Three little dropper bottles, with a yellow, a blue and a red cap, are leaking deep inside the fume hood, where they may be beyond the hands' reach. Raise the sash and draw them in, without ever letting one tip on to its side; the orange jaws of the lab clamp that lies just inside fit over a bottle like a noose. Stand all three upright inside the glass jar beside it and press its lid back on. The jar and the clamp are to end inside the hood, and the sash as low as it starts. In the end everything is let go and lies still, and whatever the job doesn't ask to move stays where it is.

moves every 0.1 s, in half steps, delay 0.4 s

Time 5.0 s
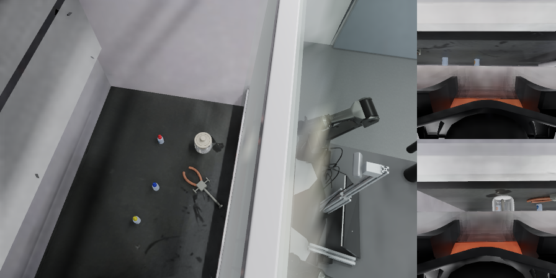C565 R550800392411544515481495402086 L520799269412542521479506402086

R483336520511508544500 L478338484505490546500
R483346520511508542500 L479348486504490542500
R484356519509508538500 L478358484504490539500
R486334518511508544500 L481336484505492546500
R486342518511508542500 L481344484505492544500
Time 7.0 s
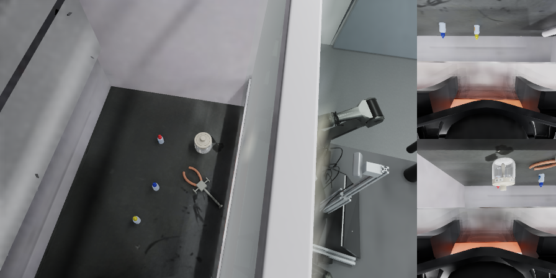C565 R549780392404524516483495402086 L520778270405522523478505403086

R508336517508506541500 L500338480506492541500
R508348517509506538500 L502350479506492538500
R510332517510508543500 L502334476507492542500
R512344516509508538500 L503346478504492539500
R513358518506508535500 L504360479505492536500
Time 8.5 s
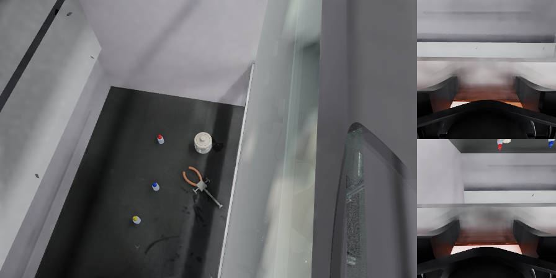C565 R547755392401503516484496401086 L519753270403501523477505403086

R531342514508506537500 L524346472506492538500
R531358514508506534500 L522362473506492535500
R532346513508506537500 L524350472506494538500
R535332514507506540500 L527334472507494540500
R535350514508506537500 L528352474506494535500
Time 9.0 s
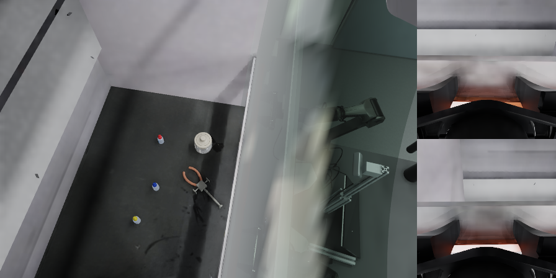C565 R547745392402494516484496401086 L519742270403493523477505403086

R537346512508506537500 L528348474508494537500
R537344512508506537500 L530348473506494538500
R537354512506506535500 L530356473506494535500
R538362511505504534500 L531364474505494534500
R538378511506504531500 L531380474506494531500
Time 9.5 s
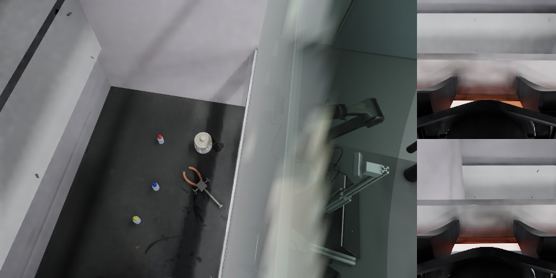C565 R548734393402486517484497401086 L519731270404485522477504403086

R537392512506504528500 L531394474505494526500
R522436509502504516500 L518438484504496515500
R509474506500502507500 L506476491502498506500
R508478507 L506482491
R514506505498502501500 L510510490500498500500
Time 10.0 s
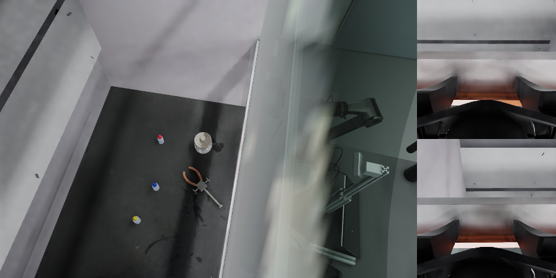C565 R548723393404477517484497401086 L519719269405476521477504403086

R518536504498502494500 L514540489499498496500
R520554503497502490500 L514556489498498491500
R513578500496500485500 L510578497495500486500
R508596497498500481500 L508590501494500485500
R505594494498500481500 L510590503494500485500
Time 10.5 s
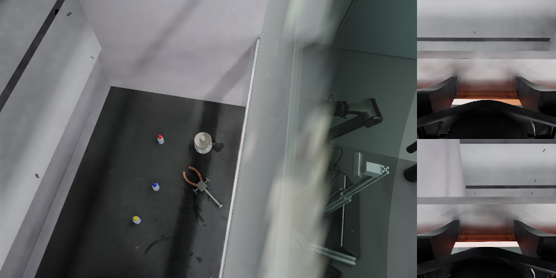C565 R549722393405475517483497401086 L520718269405475521478504403086

R493578508499504488500 L498566497495498494500
R482566523502508496500 L485544494495494504500
R476566528503506498500 L478538497496498508500
R474570525506504495500 L477540502493500508500
R469586518506498488500 L473556508492504499500
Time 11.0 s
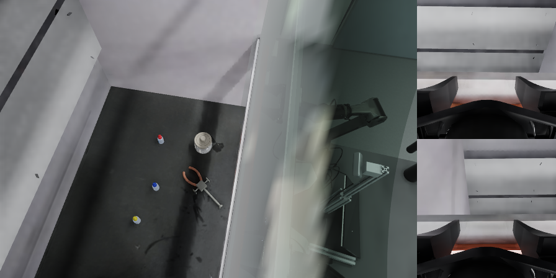C565 R554734393403482518482496402086 L524732266404482520479506402086

R469596518504498485500 L472566506490504493500
R474600519498498481500 L472574499492502489500
R480598520496500481500 L472580496492500486500
R487574520498502487500 L477566492496498488500
R491572522495502486500 L479562486498496487500
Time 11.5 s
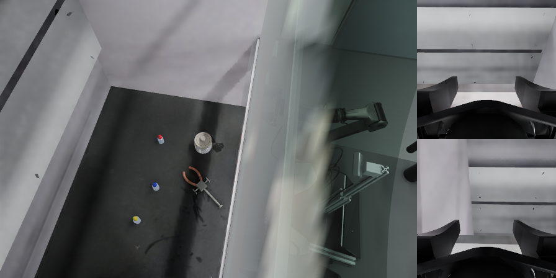C565 R551747397403485519481498402086 L522739265404478520478504402086

R495570524493502488500 L480560480499494486500
R497570522492502489500 L480560480500494487500
R496548515492502493500 L482542483501494492500
R496520511 L487534482504494495500
R494500509498502507500 L487528480502494496500
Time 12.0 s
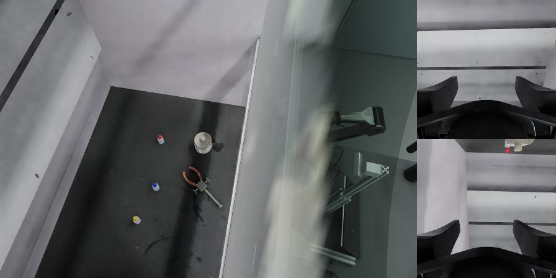C565 R549765399401501517483499401086 L519753266403491524476502403086

R496492508497502510500 L488528481505494496500
R495490506497502510500 L490522483503494498500
R495488506497502510500 L489514486506494501500
R495488506498502511500 L490510487506494501500
R496486505498502511500 L490508487505496504500
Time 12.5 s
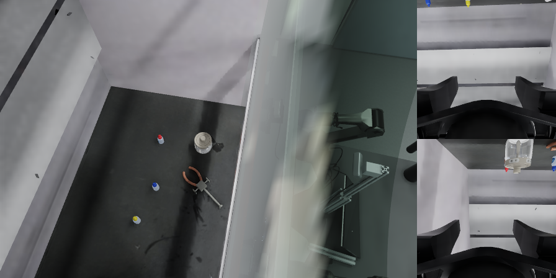C565 R549774401402510517483498402086 L517765264403504523477502403086

R497486502497502510500 L490506487505496504500
R498488501498502507500 L492506489507496502500
R498494501 L491502492505496504500
R499496498 L491498494506496505500
L491492494506498508500
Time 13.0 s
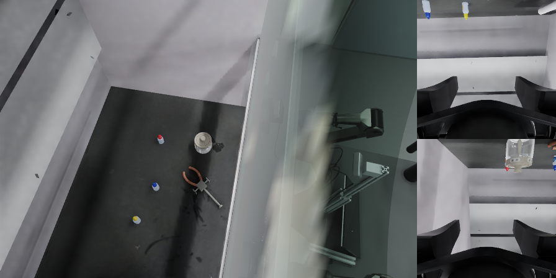C565 R549774402402508517482497402086 L516770262403509521479502402086

L492490493506498508500
L492488496506498508500
L492486496506498508500
L492486496504498509500
L493484498506498511500
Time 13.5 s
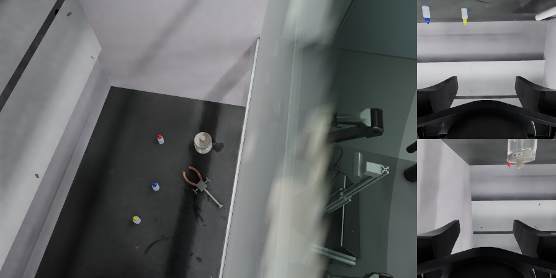C565 R549773403402506519481495402086 L516773261403512520480503402086

L496482498506498511500
L497484500503500508500
L499490498
L500496500
L501496502
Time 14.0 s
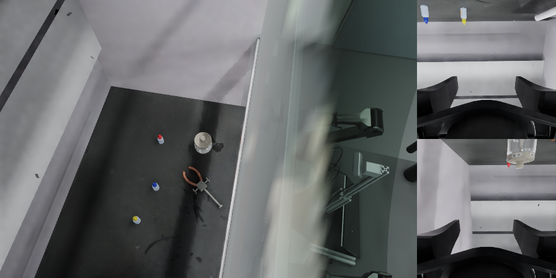C565 R548773402402506518481496402086 L515773261402511519481504402086

hold
hold
hold
R484502499502498499500
R468502497500496497500
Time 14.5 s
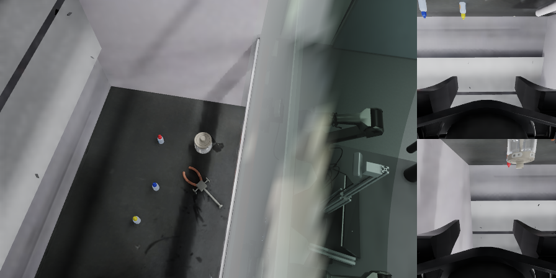C565 R548773402402506519481496402086 L515771260402508519481504402086

R434500492498494494492
R410496487500490493492
R389496486500490493489
R378496484498490491493
R372492483500490490491
R374490485500492490493
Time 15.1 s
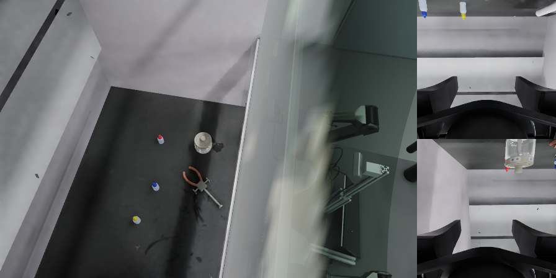C565 R542775402402511516483496402080 L515771260402508520481504402086

R375492484500492490490
R380492483500494490493
R380488483500494490490
R382482483500494490493
R384474485498496491490
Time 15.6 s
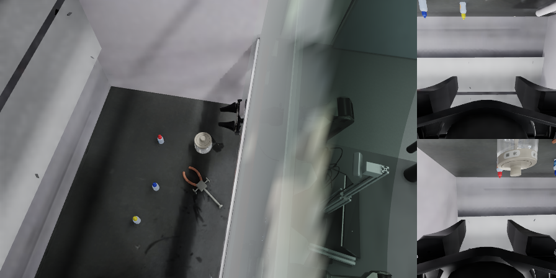C565 R514777400403521510489495401065 L515771260402508520481504402086

R386470485498496491493
R395466487500496493492
R403464488501496494495
R420468490500498497495
R434470492501498502500
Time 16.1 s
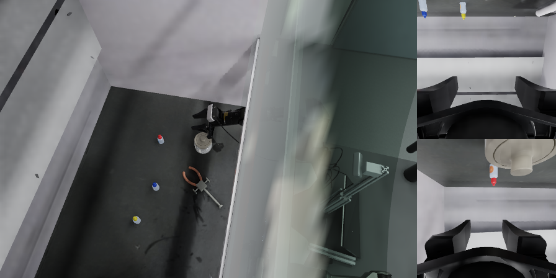C565 R485783397406533505493495400049 L515771260402508520481504402086

R455470496
R470466500502500509500
R486450501501500512500
R494434502502500513500
R504418502502500513500
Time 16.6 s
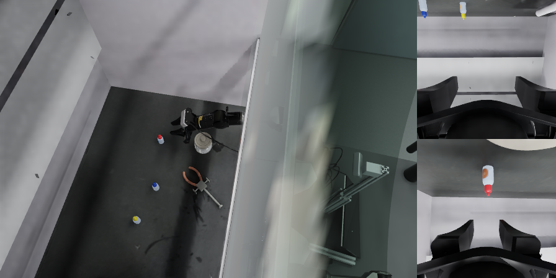C565 R463792394409542503495495400041 L515771260402508520481504402086

R508406501501500514500
R513402500501500514500
R516402501501500514500
R516402501501500514500
R516404501502500513500
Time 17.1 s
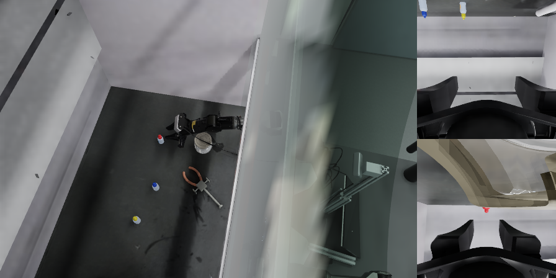C565 R457801394410544502495495400041 L515771260402508520481504402086

R514410502502500513500
R511424502501500512500
R507450502502500509500
R504478502
hold
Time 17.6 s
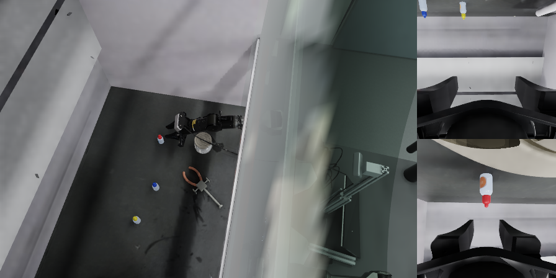C565 R458796394409542502495495400041 L515771260402508520481504402086

R500504503
R500504503
R500504503
R500504503
R500504503
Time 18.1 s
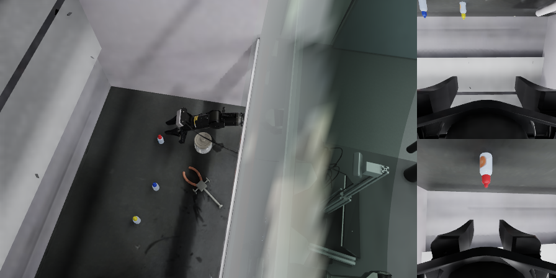C565 R459788394407538502496496400041 L515771260402508520481504402086

R500504503
R500504503
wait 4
R494520499
R487536500
R477560500500500497500
R472572499
R473562498
R470540497
R469518498
R470508497501500504500
R478504497
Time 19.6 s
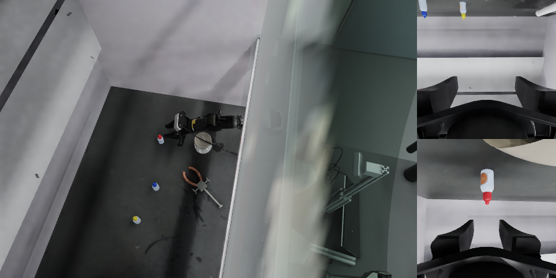C565 R456799394409541503495496400041 L515771260402508520481504402086

R482504496501500502495
R484504495501500502495
R484502495
R485500494
R491496494
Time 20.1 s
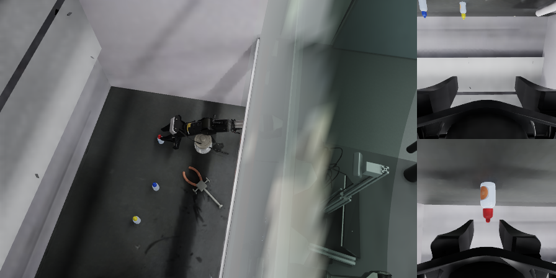C565 R451806395408540503495496400039 L515771260402508520481504402086

R492494493
R492494493
R494490492500498500495
R497488492500498500495
R500486493500498500495
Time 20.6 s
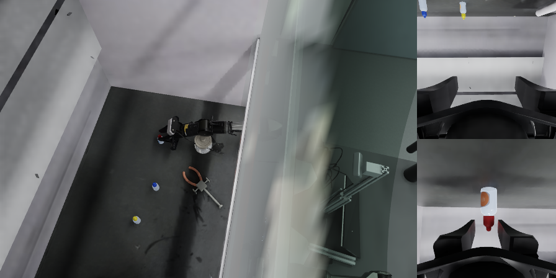C565 R448809395409540503495497400036 L515771260402508520481504402086

R500486493500500503495
R500486493500500503495
R500486493497500502495
R500486493500498503495
R500488493500498503495
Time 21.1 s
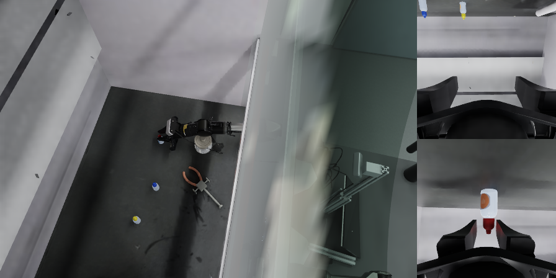C565 R447810395409541503496498400030 L515771260402508520481504402086

R501488494500500503495
R499488496500500503495
R499490498500500503495
R500494500501500502495
R500494500501500502495
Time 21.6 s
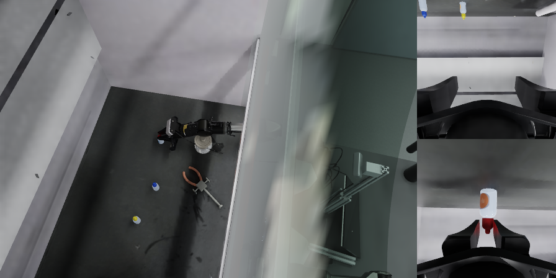C565 R447810395409541503496497400021 L515771260402508520481504402086

R500496503501500502495
R500498503500500500495
R501502502502500499495
R501502502502500499495
R501504502502500499495
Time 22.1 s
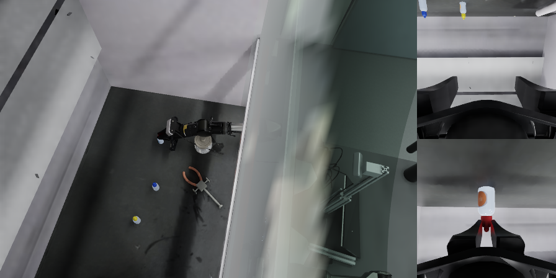C565 R447808394408540503496496400012 L515771260402508520481504402086

R501502502502500499507
hold
hold
hold
R506486501 L499504516498506501500
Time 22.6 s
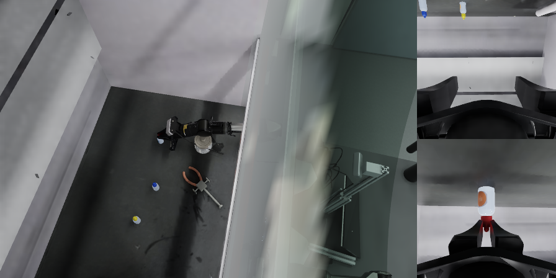C565 R447808394408540503496496400011 L515771260402508520481504402086

R510472500 L497506530498510501500
R520448493 L494514562496524501500
R529432486499498498500 L492522589494534502500
R537444450499492498500 L493528613496542501500
R541460414499486498500 L494534625494548499500
R538486381497480500500 L495534629496548498500
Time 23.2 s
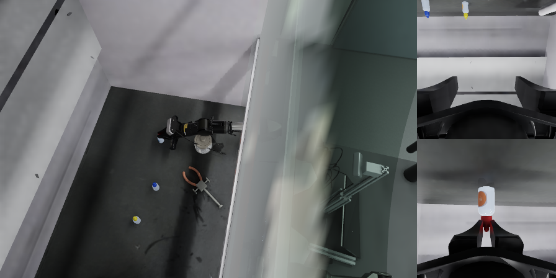C565 R448805394408540503496497400011 L515771263403508523478504403086

R535502364497478500500 L497530632498550497500
R531512369497480500500 L499522631502550496500
R530516377496480501500 L499520628505550496500
R526526398496484501500 L501520627505550494500
R520532417497486500500 L503518623507550492500
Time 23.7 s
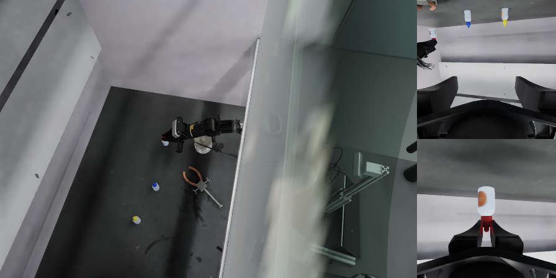C565 R456794382409540497503499400011 L514778285414512549450500413086

R511542444496492501500 L505516619508548491500
R505550464497494500500 L505514614510548490500
R500552483 L506510601511542492500
R497556492 L506506588510538493500
R495556496 L506500571510530493500
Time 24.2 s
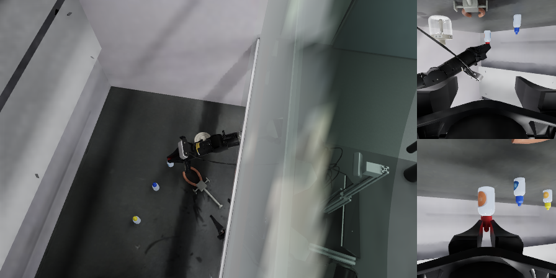C565 R462797359410540484517498401011 L512784310436515576424503435086

R495556496 L506494558509524496500
R496546498 L506488541509516496500
R496536498 L504484529508510497500
R496528498 L504478515509504498500
R496526498 L502476506507500500500
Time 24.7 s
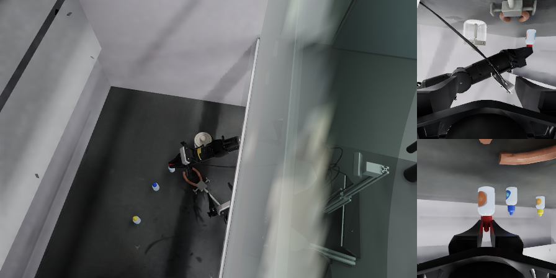C565 R463803356410539482519499402011 L511790329462516591409510460086

R496528498 L503474500507498500500
R496526498 L502474499507496500500
R498522497 L502474499507496500500
R499512498 L502474499507496500500
L500476497507496500500
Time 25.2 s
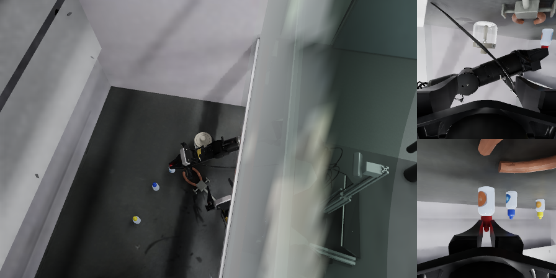C565 R463805356410539482519499402011 L512792334470516594406512468086

L500480497506496501500
L500488497
L502496499
hold
L502504499
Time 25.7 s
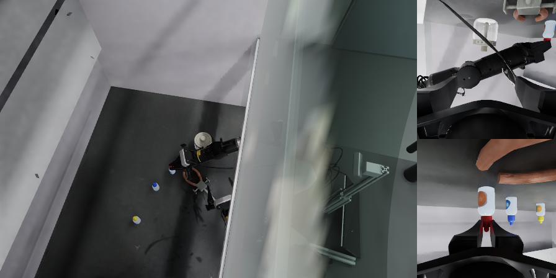C565 R463808356410540482519498402011 L512790334469514594406513467086

L500504500
hold
hold
R500500500500500500529
R500500500500500500529
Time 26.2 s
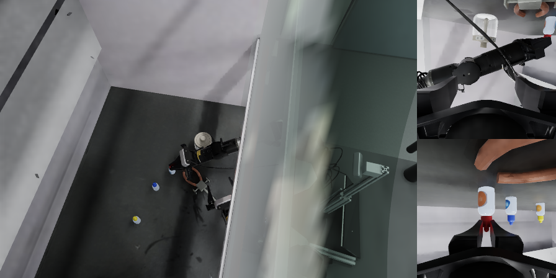C565 R463808356410540482519497402011 L512788334468513594407513466086

R500500500500500500517
hold
hold
hold
hold
hold
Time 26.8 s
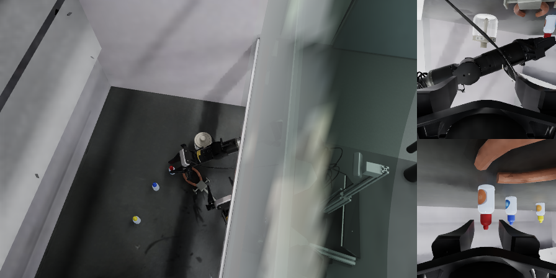C565 R463808356410540482519497402039 L512788334468513594407513467086

hold
R503484500
R507470502
R515438504
R523410508
R545404524500504500500
R563412540500506500500
R581444564500510497500
R591478581504512495500
R597500592504514495500
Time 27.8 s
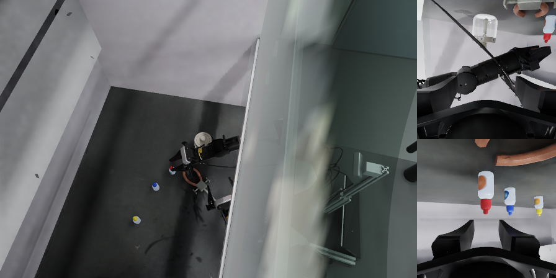C565 R465800356410540482519497402039 L512788334468513594407513466086

R597504592503514498500
R595506589504514499500
R591510584503514498500
R581516577505514496500
R570524570504512495500
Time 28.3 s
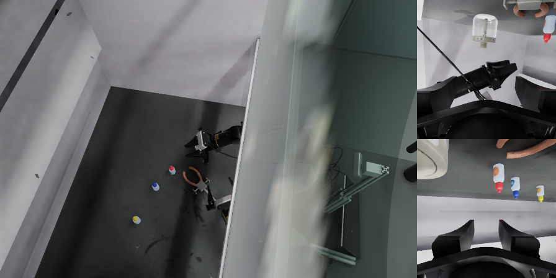C565 R483788368409541487511495401039 L512788334468513594407513466086

R550540553504510495500 L494504512500504500500
R534554539504508495500 L486508525497508500500
R515558524504504495500 L473518550497518500500
R504556515504502495500 L465524569496524501500
R497544510502502493500 L456530588495532504500
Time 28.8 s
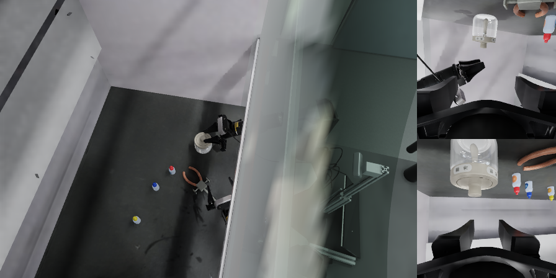C565 R502786383408539496502495400039 L512788334468513594407513466086

R494536509502500493500 L456530598495536506500
R494536509502500493500 L462526599496532508500
R496536508501500492500 L467524595497528510500
R496538508503500490500 L478518587499520508500
R496538508503502490500 L486514578500512507500
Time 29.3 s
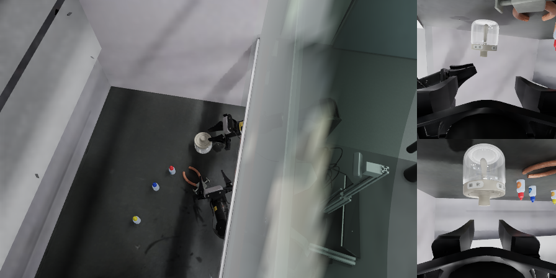C565 R506790386408538498500496400039 L503794346480516597403510478086

R496534505504502492500 L494506565502506503500
R498524504502500493500 L494498555
R500514503 L489490538
R500506500 L488484527504492502500
L487476512502492503500
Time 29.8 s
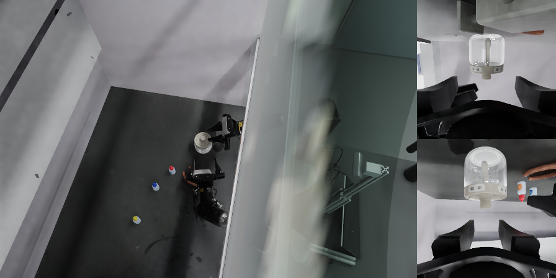C565 R505792386408540498500497400039 L497804365497518598400505496086

L486470505502492503500
L486464501505492504500
L486464498504492502500
L486464498504494502500
L486466498504494502500
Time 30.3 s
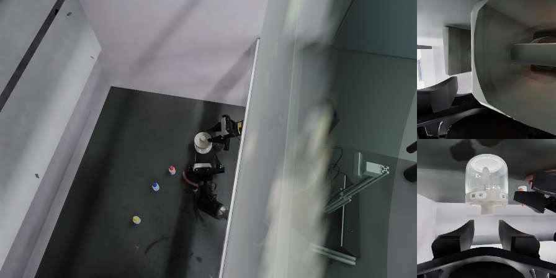C565 R505794387409541499500496400039 L498809372499519598400506498086

L489468498504494502500
L493472498502496503500
L496478498
L499488498
L499496498
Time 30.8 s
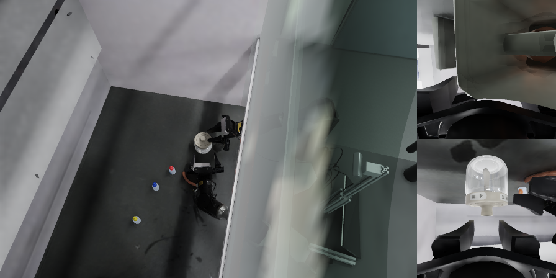C565 R505795387409542499500497400039 L497808372498519598400505497086

hold
hold
L497512510
L497524520
L498536531
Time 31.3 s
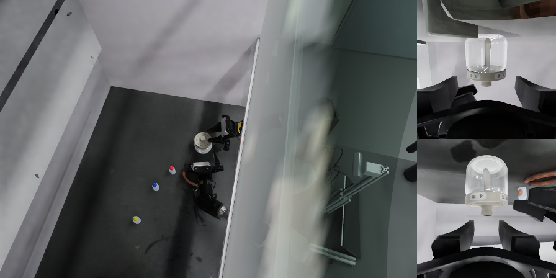C565 R505795387409542499500497400039 L496805372496517598400504495086

L502552539
L503544540
L503530540
L503518540
L503516540
L504518539
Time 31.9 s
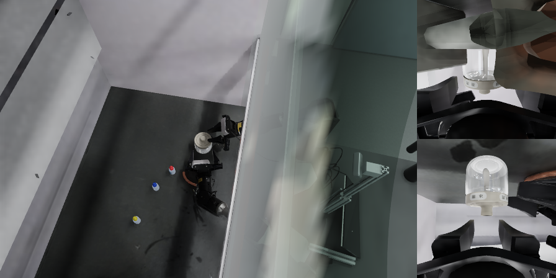C565 R505795387409542499500497400039 L495808377495517598400504495086

L504520539
L502518533
L502516529
L502514519
L502514509
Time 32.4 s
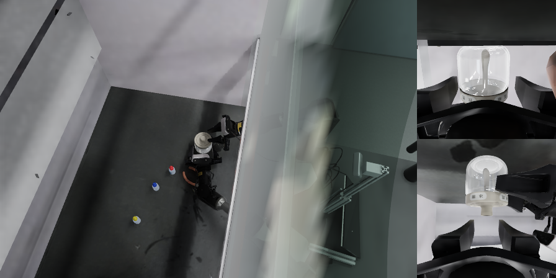C565 R505795387409542499500497400039 L495810384495516599400504495086

L501512504
L500510503
L500510503
L500510503
L500508503
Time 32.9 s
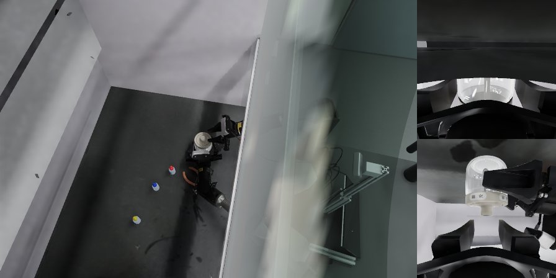C565 R505795387409542499500497400039 L495811388496516599400505496086

L501506502
hold
hold
hold
hold
R487508500 L500500500501500502460
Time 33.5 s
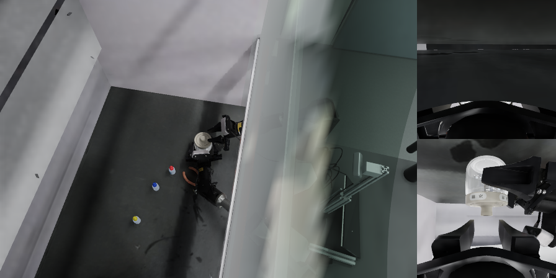C565 R505795387409542499500497400039 L495813389496518598400504495086

R477516500 L500500500501500502460
R480514500 L499500498500500500460
R480510500 L499500498502500499460
R480504500 L499500498502500499460
R480502500499500506500
R482500499499500506500
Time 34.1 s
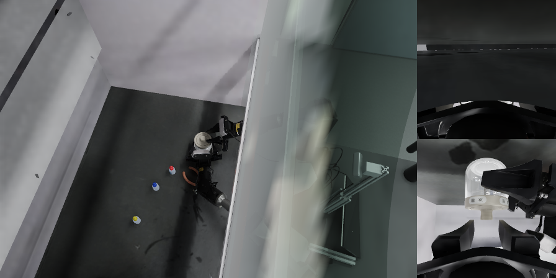C565 R503797387410543499500497400039 L495813389496517598400503495080

R484498499499500506500
R484496499
R484498499
R484498499
R490498500501502504460
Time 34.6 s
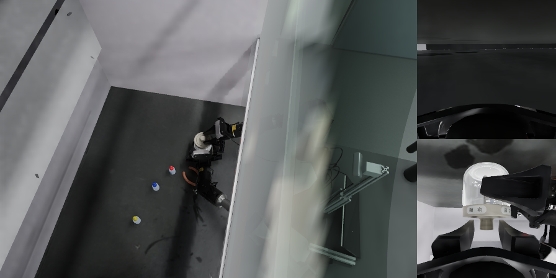C565 R500800387410544499500497400039 L495813389496517598400503495080

R497498500500502503460
R500500500498500501476
R503504500497500500478
R503504500497502500478
R503504500499502498478
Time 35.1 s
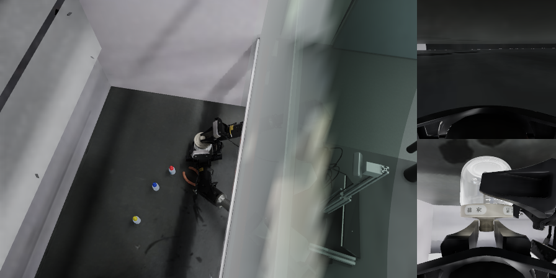C565 R497800387409541499500498400023 L495813389495517598400504495081

R503504500
R503504500
R503504500
R503504500
hold
